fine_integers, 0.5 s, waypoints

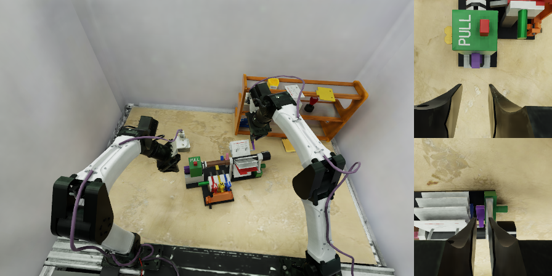R 451 -109 168, 37 8 -93, 24 -97 1, 15. L 306 192 136, 17 -69 -70, -97 -25 1, 34. Camera -83 53 819, 62 4 -79, 8 -100 2
45101,-10889,16808,-30220,-3707,-5906,1503,30614,19203,13607,20012,-15436,8215,3364

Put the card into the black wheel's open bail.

45354,-11323,18004,-30429,-4172,-6748,1540,30615,19200,13616,19981,-15446,8236,3364
